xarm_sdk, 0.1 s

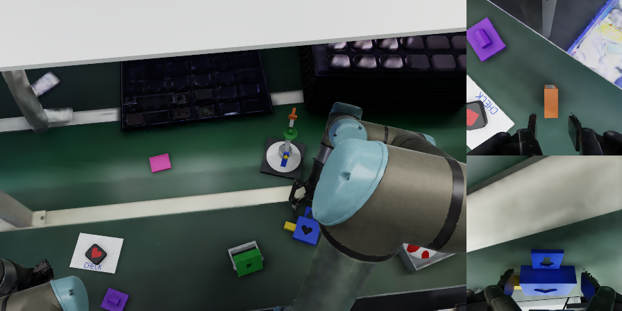R 335 -232 17, -69 32 -65, -42 -91 1, 78. L 226 441 85, 0 0 -100, -56 83 0, 40. Camera 72 2 1024, 43 -5 -90, -11 -99 0
right.set_servo_cartesian([335.4, -231.7, 17.0, 179.1, 49.6, -25.7])
right.set_gripper_position(758)
left.set_servo_cartesian([226.1, 440.6, 85.1, -179.7, 0.1, -146.2])
left.set_gripper_position(390)

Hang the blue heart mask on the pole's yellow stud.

right.set_servo_cartesian([335.0, -231.5, 17.0, 179.1, 49.6, -25.7])
right.set_gripper_position(732)
left.set_servo_cartesian([226.2, 440.6, 85.2, -179.8, 0.1, -146.3])
left.set_gripper_position(385)
